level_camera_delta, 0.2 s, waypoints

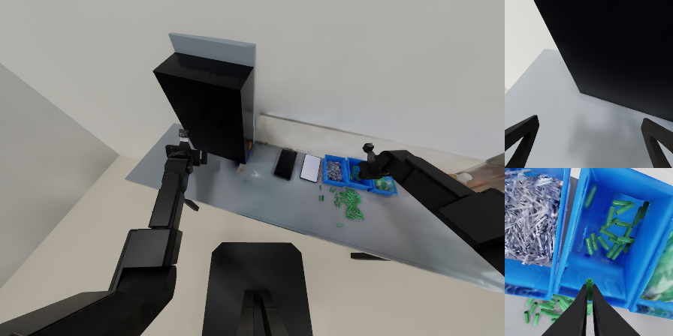R 469 580 299, 4 99 14, 100 -4 3, 5. L -259 509 390, -13 53 84, 98 18 4, 99. Base. Camera 655, 0 86 51, 100 0 0

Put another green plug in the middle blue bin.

R527513501496499501495 L500500500500500500499 B500500501
